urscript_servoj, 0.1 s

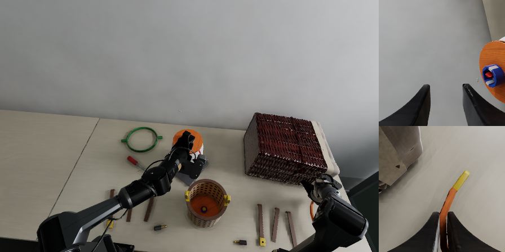R joints -35 105 -53 -34 23 47, 291 -554 53, 20 -38 -90, -82 -58 6, 7. L joints -53 76 -67 62 31 27, 325 43 375, 87 -37 -32, -25 21 -94, 32. Camera -111 36 962, 66 2 -75, 6 -100 3
servoj([-0.6036, 1.8291, -0.9309, -0.5888, 0.4023, 0.8127]) # right
rq_move(238) # right
servoj([-0.9166, 1.3273, -1.1648, 1.0835, 0.5478, 0.4670]) # left
rq_move(174) # left

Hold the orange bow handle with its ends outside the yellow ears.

servoj([-0.4805, 1.6379, -0.8158, -0.6438, 0.5415, 0.6209]) # right
rq_move(255) # right
servoj([-0.9166, 1.3273, -1.1653, 1.0835, 0.5480, 0.4693]) # left
rq_move(176) # left
